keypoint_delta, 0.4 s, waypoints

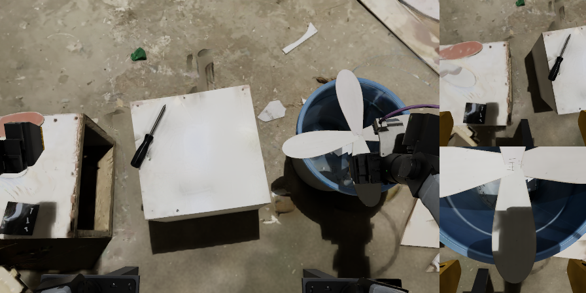R 353 787 138, 6 97 24, 99 -8 9, 81. L -328 503 131, 0 89 46, 100 0 0, 93. Camera 1174, 0 97 22, 100 0 0

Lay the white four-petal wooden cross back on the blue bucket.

R499494498497500506506497505 L500500500500500500500500500
